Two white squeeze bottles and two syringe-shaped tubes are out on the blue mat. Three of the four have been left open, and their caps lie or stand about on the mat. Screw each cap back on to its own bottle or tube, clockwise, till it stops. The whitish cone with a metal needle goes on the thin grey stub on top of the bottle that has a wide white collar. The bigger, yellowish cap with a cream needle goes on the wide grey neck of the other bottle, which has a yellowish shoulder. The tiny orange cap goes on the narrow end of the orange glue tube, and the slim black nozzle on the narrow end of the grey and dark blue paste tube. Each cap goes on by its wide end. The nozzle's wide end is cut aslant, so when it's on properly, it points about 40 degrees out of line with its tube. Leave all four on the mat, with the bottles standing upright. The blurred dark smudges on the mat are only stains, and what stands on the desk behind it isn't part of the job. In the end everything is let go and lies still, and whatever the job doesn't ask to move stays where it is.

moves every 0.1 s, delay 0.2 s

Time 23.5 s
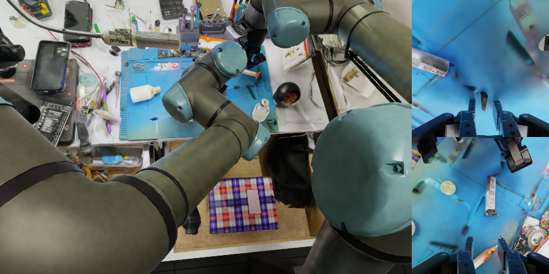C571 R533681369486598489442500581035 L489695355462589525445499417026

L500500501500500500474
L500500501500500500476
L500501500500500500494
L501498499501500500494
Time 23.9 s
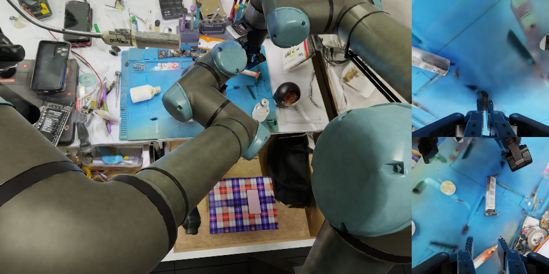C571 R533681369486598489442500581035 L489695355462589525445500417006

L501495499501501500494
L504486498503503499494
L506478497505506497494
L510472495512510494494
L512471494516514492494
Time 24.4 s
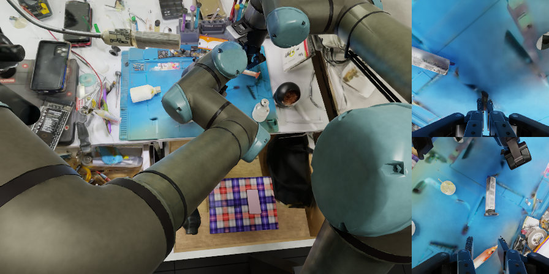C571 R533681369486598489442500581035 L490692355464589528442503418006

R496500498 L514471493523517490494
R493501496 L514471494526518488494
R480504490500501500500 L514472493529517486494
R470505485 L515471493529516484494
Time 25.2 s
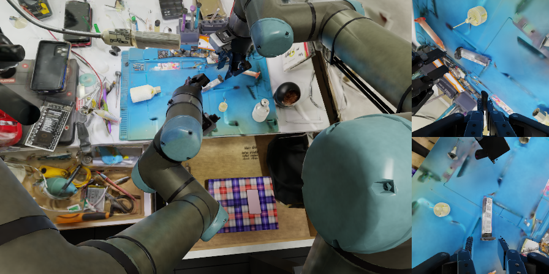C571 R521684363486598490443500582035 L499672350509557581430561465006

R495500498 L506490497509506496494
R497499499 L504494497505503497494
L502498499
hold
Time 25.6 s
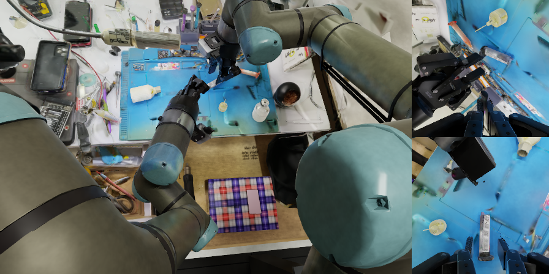C571 R517684361486598490443500582035 L502668349521544588432571481006

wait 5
R500502500
R500505500
R499512499
R498518498
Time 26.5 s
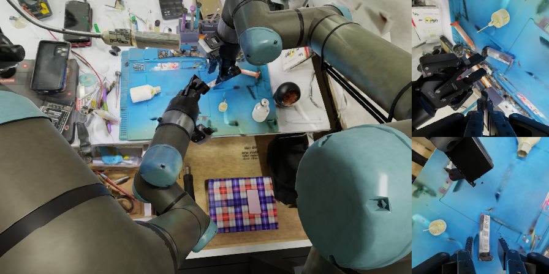C571 R517684361485598491443499582035 L502667348521543588433571481006

R496523498
R496524498
R497521498
R498516498
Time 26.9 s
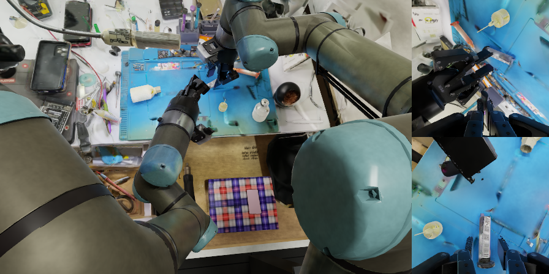C571 R516692360485598491443499582035 L502667348521543588433571481006

R499509499
R499506499
R500503499
R500503499
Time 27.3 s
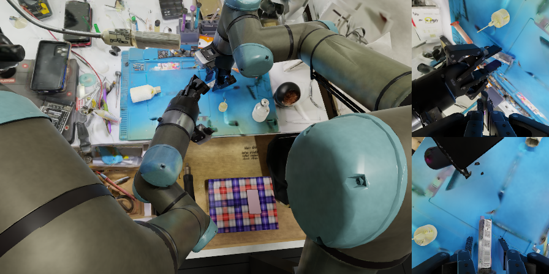C571 R515695360485598491443499582035 L502667348521543588433571481006

R500502499499500500464
R500502500499500500464
R500501500499500500466
R500500501500500500481
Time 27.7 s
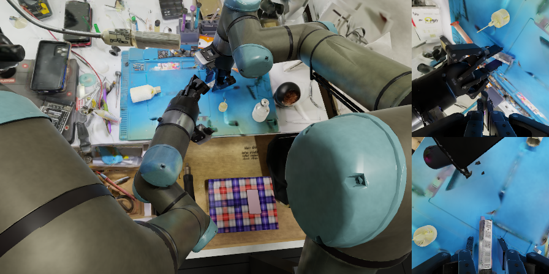C571 R515695359485598490443500582018 L502667348521543588433571481006

R501498500500501500483
R501496500500501500483
R501489498501507501483
R502483497502511502490
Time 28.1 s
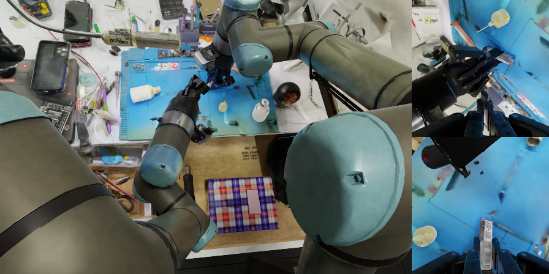C571 R515695360485598490444500583017 L502667348521543588433571481006

R503477494505522506490
R505477493506529509490
R506476490507537514490
R506476491507539518490
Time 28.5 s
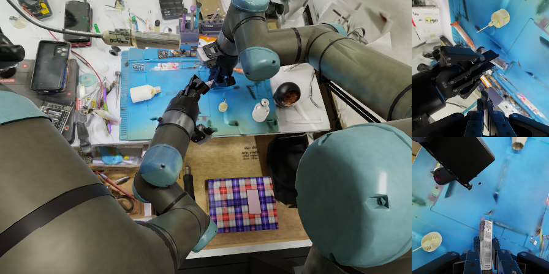C571 R516689358478598499464493593017 L502667348521543588433571481006

R506476490507539523490
R506476490507537525490
R506476490507534529490 L501497500502501500494
R506476490507532531490 L503494499503502499494
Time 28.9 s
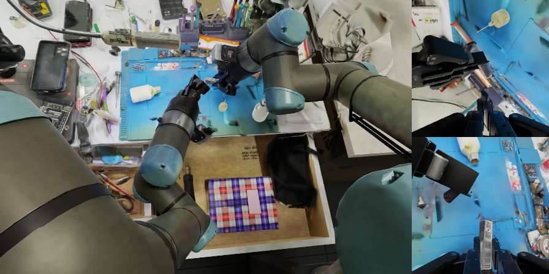C571 R519679354456586526521482596017 L502667348521543588433571481006

R507476490508527533490 L508483498508505497494
R507476489508524533490 L512476497511507495494
R507477489510519532490 L516466497517510493494
R507478489510516531490 L520461497520512492494
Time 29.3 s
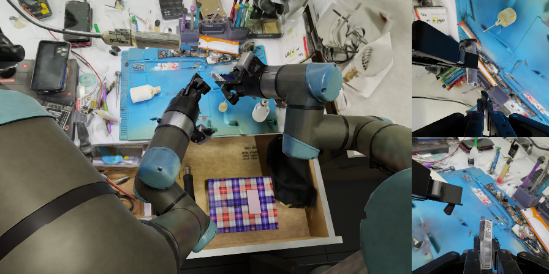C571 R521672351440564549554488583017 L504662348526535590434575490006

R507478489511512528490 L523459499523513492494
R507478488511509526490 L524461500523513493494
R507479488511507523490 L525468503523512495494
R507480489511506521490 L525472504523511496494
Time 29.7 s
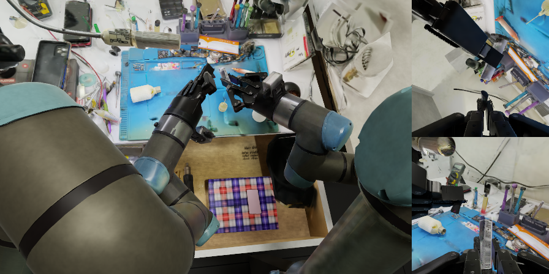C571 R523663347432532566570500571017 L512648347543507590443580521006

R506483491508504516490 L521481505520508498494
R505486493505503513490 L516485504516506499494
R503492496502501507490 L509492502509504500494
R502495498501501505490 L505495501505502500494
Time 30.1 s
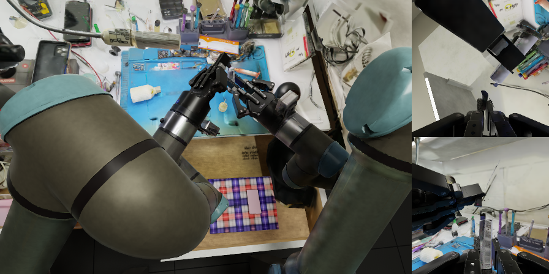C571 R525657343432509572573508568017 L520640349552483583450573546006

hold
hold
hold
hold
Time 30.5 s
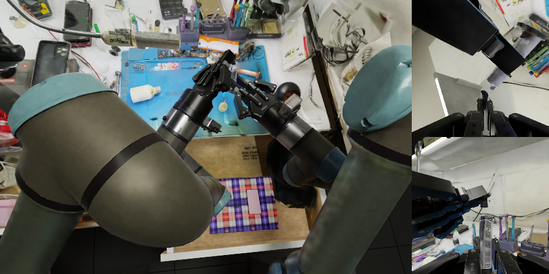C571 R525655342432505573573511567017 L522638349554480582451571550006

L500501500
L499503499
L499505499
L498507498
L499508498
L499507498
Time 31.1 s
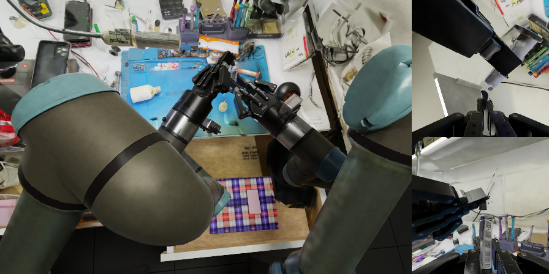C571 R526655342432505573573511567017 L521640349554479582451571550006

L501506498
L501507499
L501507500
L500505500
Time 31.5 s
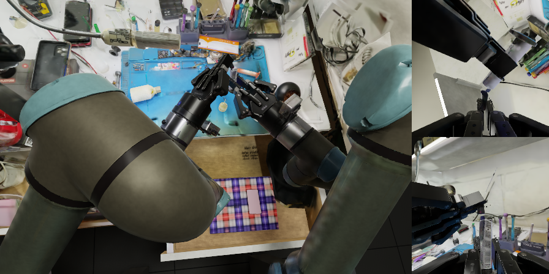C571 R525656343432506573573511567017 L521641348554479582451571551006

hold
hold
hold
hold
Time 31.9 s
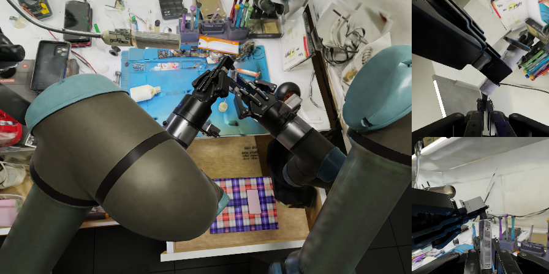C571 R526655343432505573573511567017 L521643348554479582451571550006

L501501500
L502501500
L502502500
L503503499
L502503499
L502502499
L502502500
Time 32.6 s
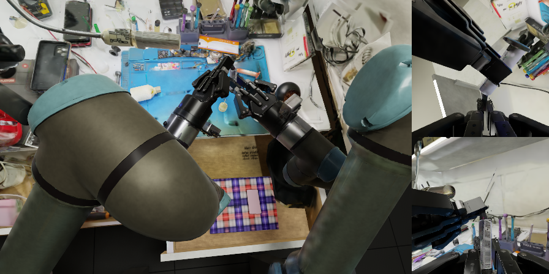C571 R526655343432506573573511567017 L521643348553479582451571551006

L502502500
L502502500
L502502500
L502502500
L502502500
L502502500
L502502500
L502502500
L502502500
L502502500
L501501500
L500500500
L500500500500501500520
L500500500500501500520
L500500500500500500520
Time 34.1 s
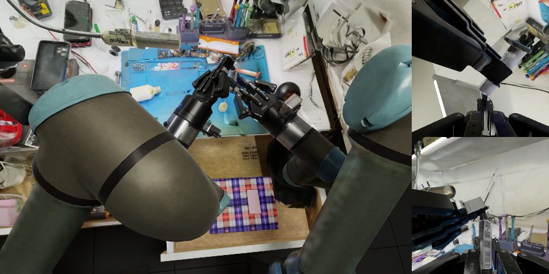C571 R526655342432505573573511567017 L521643348554479582451571551006

L500499500500500500507
hold
hold
hold
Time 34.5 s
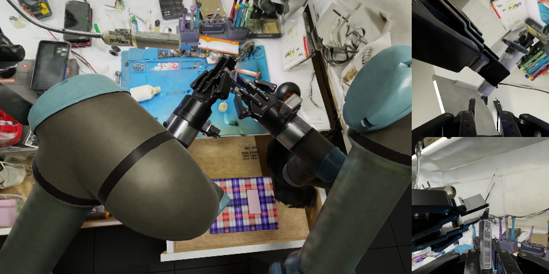C571 R525655342432505573573511567017 L521643348554479582451571551026

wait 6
L499500498
L498500497
L495500493496500501500
L493499491493501501500
L491499489485501503500
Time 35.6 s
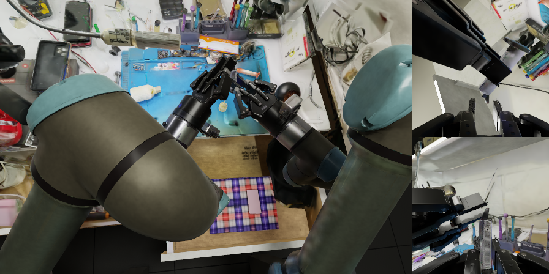C571 R526655343432505573573511567017 L521643347554480582451571550026

L491500490479502504500
L491500492473501506500
L493499494471501507500
L495497498471502509500
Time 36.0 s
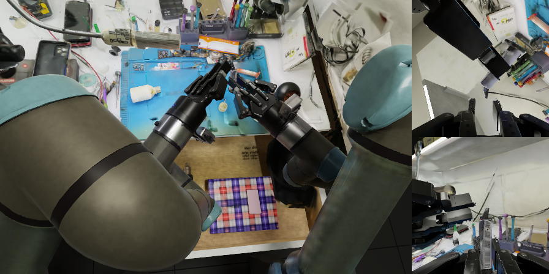C571 R526655343432505573573511567017 L518643343556502583448579533026

L497496500471503511500
L500495503471504513500
L501493504470503514500
L502492505469503515500
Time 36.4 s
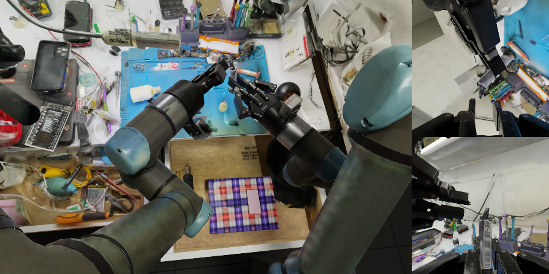C571 R526655343432505573573511567017 L517642343555540573437578505026

L501493504468502514500
L502493504468501514500
L502493504468500513500
L504494504469498513500
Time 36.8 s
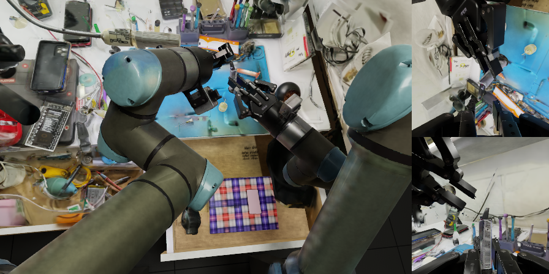C571 R526655343432505573573511567017 L517640345546574549424562479026

L504497503470496513500
L507502502470493513500
L508503501469491514500
L510505500469490514500
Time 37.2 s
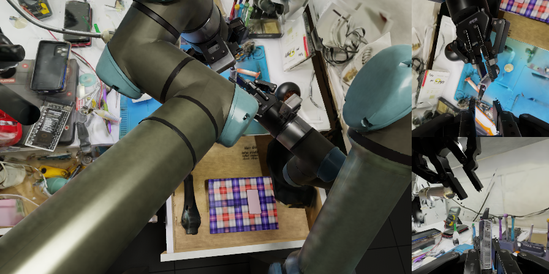C571 R526655343432505573573511567017 L519637346531593518417536457026

L510505500470490515500
L508506500476491513500
L507505500482492512500
L504505499490496507500
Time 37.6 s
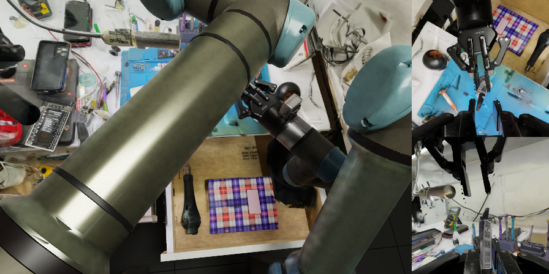C571 R526655343432505573573511567017 L522638346512598483421499438026

L503504500494498504500
L500504500
L500503501
L500503500
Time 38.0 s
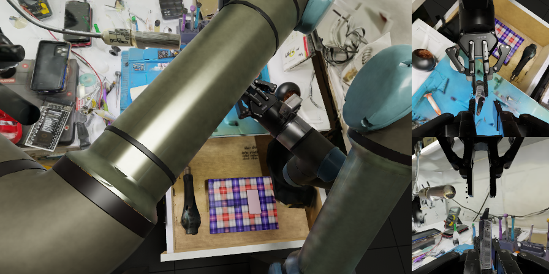C571 R526655343432505573573511567017 L523639346508597476423491436026

L500503500
hold
hold
hold
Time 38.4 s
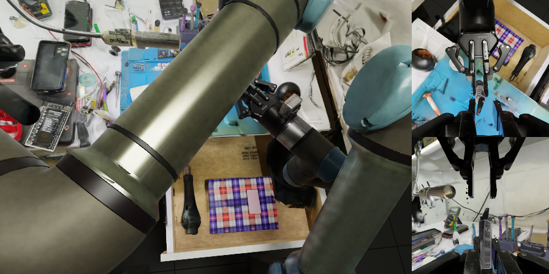C571 R526655343432505573573511567017 L523639346508597476423491436026

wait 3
L500500500499502499500
L501500500499504499500
L501501500497510496500
L501503500496515494500
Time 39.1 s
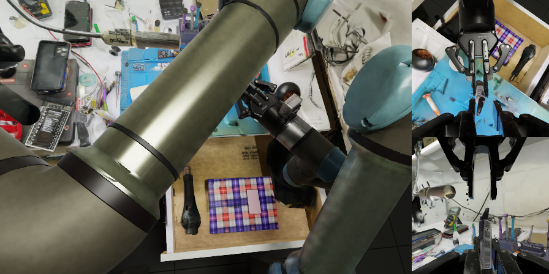C571 R526655343432505573573511567017 L523639346508597475422491438026

L501506500495520492500
L501507500495521491500
L502510498496518492500
L502512497497513493500
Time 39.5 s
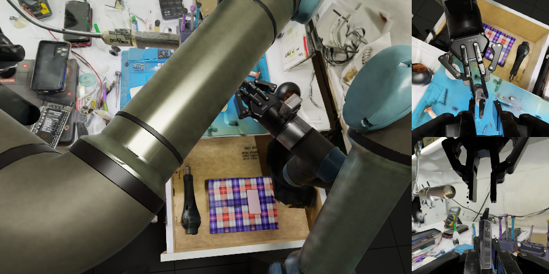C571 R526655343432505573573511567017 L524641346510594468410495457026

L502512496498507497500
L502510497499503498500
L501506498
L501503498
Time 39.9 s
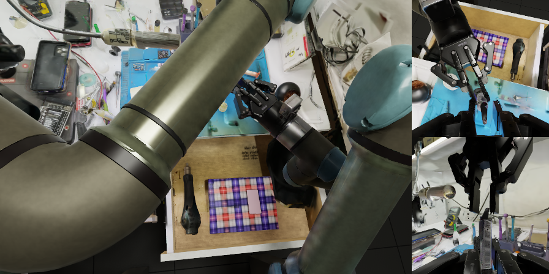C571 R526655343432505573573511567017 L524645345511592464405499468026

L500498499
L500497499
L501497500500501500474
L501497500500501500474
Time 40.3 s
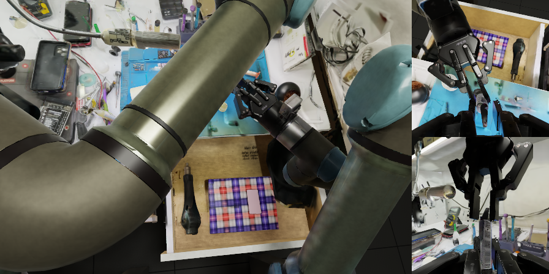C571 R526655343432505573573511567017 L524647344512592463405499468026

L501497500500500500476
L500500500501500500487
L500499500500500500487
L500499500500500500487
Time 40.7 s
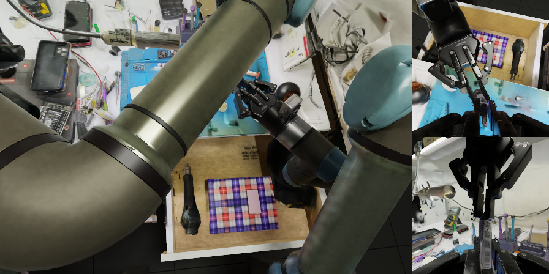C571 R526655343432506573573511567017 L524646345512592463405499468013

hold
hold
hold
hold
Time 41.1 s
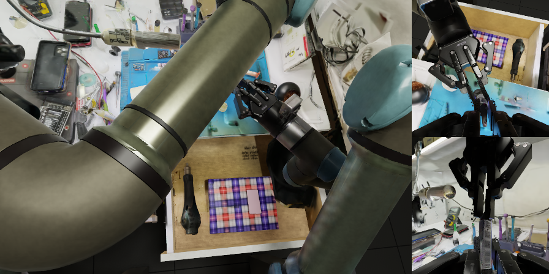C571 R526655343432505573573511567017 L524646344512592463405499468013

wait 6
L500500500502500500490
L500500500503500501490
L500500499506500502490
L500501499508501503490
L500501499509501503490
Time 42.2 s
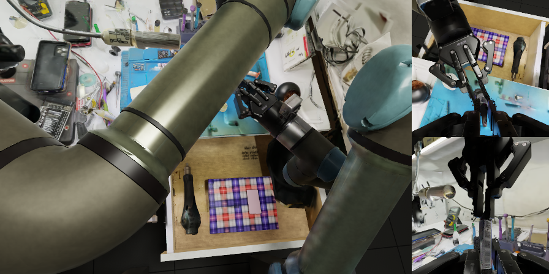C571 R526655343432505573573511567017 L524646344510594468405500468013

L500502499507500503490
L500503499504501502490
L500504499502502501490
L500504499501510498490
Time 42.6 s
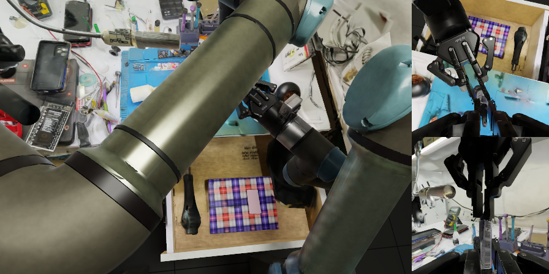C571 R526655343432505573573511567017 L525646344508597476405500468013

L500503499501516496490
L500503499502529493490
L500503499503536492490
L500503499503545490490
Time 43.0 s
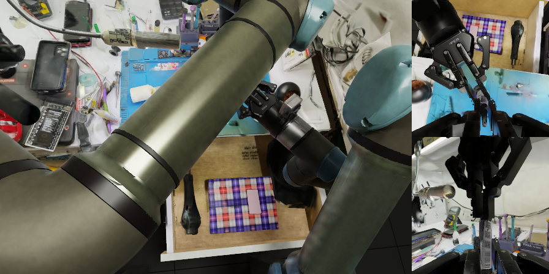C571 R526655343432506573573511567017 L525646344508597477401505486013

L500503499503547489490
L500503499503549489490
L500504499503548489490
L500504499503548489490
